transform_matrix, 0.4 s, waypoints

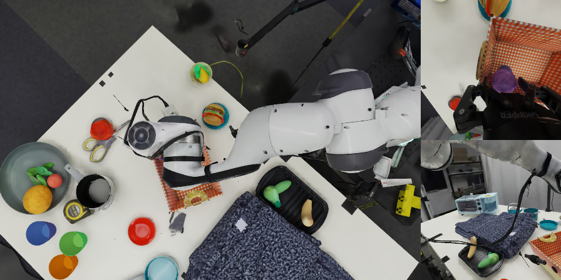R 557 -503 87, -3 1 -100, 30 95 0, 85. Camera 551 -309 1215, -10 -9 -99, -67 74 0
matrix: -0.954 0.299 -0.034 0.557 0.299 0.954 0.007 -0.503 0.034 -0.004 -0.999 0.087; gripper: 0.085

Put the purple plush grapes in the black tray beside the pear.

matrix: -0.952 0.305 0.001 0.560 0.305 0.952 0.008 -0.501 0.002 0.008 -1.000 0.086; gripper: 0.026
